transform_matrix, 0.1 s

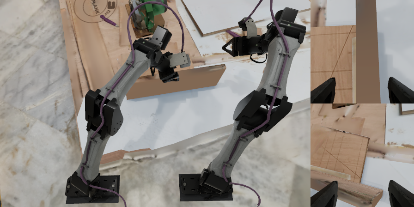R 502 -339 238, 52 48 -70, 37 -87 -33, 58. L 440 -120 152, 10 -56 -82, -99 -14 -3, 58. Camera 7 -34 829, 40 0 -92, -2 -100 -1
right matrix: 0.769 0.369 0.522 0.502 0.090 -0.871 0.484 -0.339 0.633 -0.325 -0.703 0.238; gripper: 0.058
left matrix: 0.103 -0.989 0.103 0.440 -0.815 -0.143 -0.562 -0.120 0.571 -0.026 -0.821 0.152; gripper: 0.058

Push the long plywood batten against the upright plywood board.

right matrix: 0.769 0.370 0.522 0.502 0.091 -0.871 0.483 -0.339 0.633 -0.324 -0.703 0.238
left matrix: 0.125 -0.989 0.085 0.434 -0.823 -0.151 -0.548 -0.110 0.555 -0.002 -0.832 0.159; gripper: 0.060
